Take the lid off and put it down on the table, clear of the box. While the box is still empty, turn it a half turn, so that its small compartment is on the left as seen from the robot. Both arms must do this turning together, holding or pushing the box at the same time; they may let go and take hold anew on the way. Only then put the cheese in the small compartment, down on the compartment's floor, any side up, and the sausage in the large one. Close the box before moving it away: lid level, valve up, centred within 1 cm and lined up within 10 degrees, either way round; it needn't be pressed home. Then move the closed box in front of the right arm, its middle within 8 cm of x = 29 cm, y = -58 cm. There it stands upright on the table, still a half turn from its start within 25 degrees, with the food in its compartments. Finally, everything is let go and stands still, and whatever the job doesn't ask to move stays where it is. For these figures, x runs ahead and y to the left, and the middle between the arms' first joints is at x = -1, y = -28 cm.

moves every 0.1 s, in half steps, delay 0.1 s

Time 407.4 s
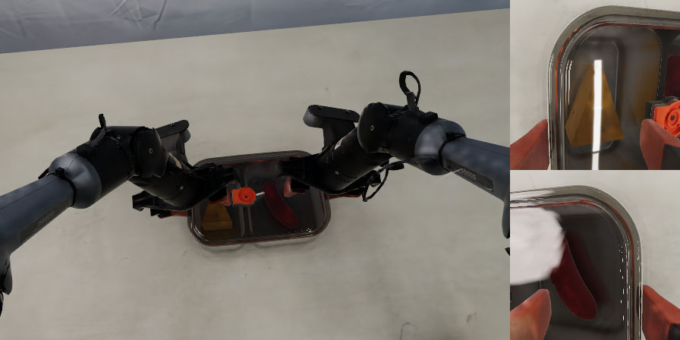C560 R524667335466593512594533508062 L484667330533594513593466513062

R559510481494500501500 L592512505506506501500
R500500500500500500500 L500500500500500500500
R500500500 L500500500
R485502492 L484504500
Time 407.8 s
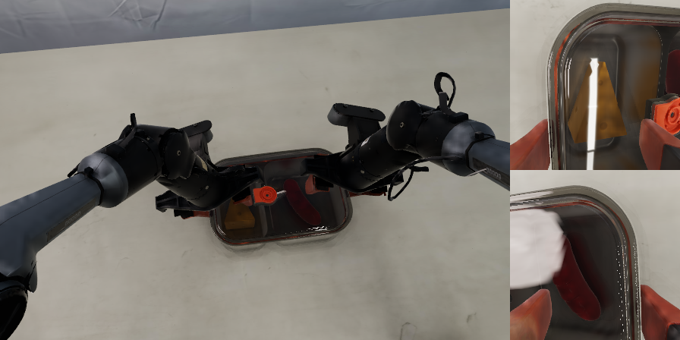C560 R530667336466593514594533507061 L490667329533593512593465514061

R495502491 L495502505
R495502491 L495502505
R495502491 L495502505
R495502491 L495502505
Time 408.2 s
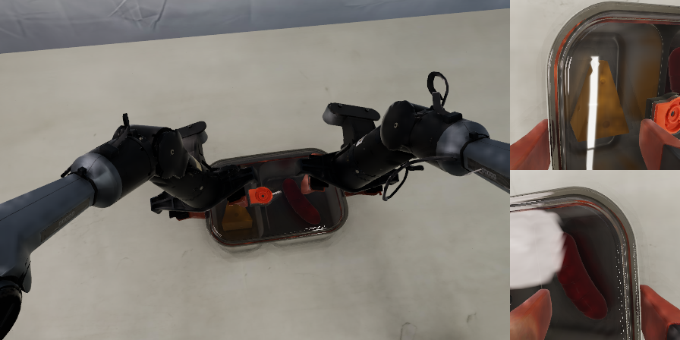C560 R529666336466593514594533508061 L490667329534593512592465515061

R501502488494496501500 L507500507
R508500487490494503500 L517498510
R516500486486490502500 L529496512502504502500
R518498484482488502500 L539496513504504502500
R520496482482488502500 L542494515506504503500
R521496480484488502500 L546494516508504503500
